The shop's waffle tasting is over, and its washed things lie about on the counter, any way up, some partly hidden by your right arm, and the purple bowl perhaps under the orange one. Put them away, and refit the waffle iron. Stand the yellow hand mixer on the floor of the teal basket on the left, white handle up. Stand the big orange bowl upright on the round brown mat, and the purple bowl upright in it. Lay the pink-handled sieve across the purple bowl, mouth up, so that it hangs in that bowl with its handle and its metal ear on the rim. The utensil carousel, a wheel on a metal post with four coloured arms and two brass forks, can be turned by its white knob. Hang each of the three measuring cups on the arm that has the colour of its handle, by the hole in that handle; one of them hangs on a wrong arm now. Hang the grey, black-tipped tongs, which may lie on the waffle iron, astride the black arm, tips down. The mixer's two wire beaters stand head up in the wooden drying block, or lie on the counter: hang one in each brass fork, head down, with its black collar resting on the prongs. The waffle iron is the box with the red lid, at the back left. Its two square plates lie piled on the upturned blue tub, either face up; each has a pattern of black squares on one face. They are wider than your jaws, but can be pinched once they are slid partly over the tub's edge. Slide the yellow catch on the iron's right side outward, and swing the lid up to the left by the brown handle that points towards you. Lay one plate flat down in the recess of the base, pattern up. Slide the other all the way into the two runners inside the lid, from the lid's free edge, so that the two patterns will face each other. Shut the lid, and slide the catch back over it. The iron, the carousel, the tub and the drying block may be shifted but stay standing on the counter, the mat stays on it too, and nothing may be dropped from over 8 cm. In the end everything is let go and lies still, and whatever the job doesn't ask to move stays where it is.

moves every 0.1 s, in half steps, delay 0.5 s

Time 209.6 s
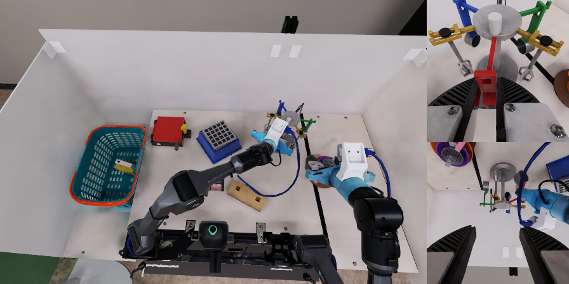C559 R579651324504562578400500505063 L562695371547562563580500440020

L508504501
L506504500
L502504500
hold
hold
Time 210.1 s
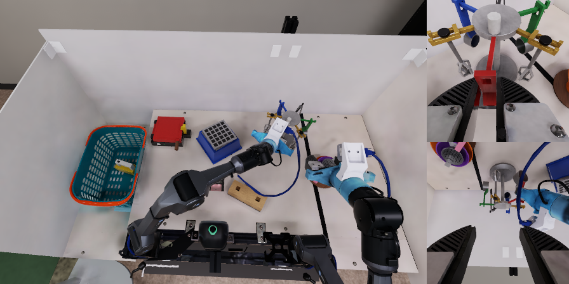C559 R579651324504562578400500505063 L563695371547562563580500440020

hold
hold
hold
L498504502
